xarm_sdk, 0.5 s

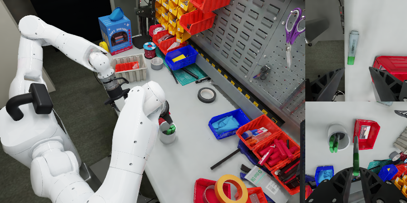R 451 -169 248, 47 30 -83, -1 94 33, 11. L 351 40 92, 7 -38 -92, 100 -2 8, 46. Camera 156 -545 902, 34 53 -78, 83 -56 -1
right.set_servo_cartesian([450.7, -168.9, 248.0, 158.3, 26.5, 170.6])
right.set_gripper_position(117)
left.set_servo_cartesian([350.7, 39.6, 91.6, 174.9, 22.2, 87.1])
left.set_gripper_position(509)

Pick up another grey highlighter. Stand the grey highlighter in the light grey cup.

right.set_servo_cartesian([454.3, -181.7, 252.1, 168.4, 28.7, 170.1])
right.set_gripper_position(0)
left.set_servo_cartesian([345.5, 40.4, 79.9, 178.4, 14.2, 83.1])
left.set_gripper_position(512)
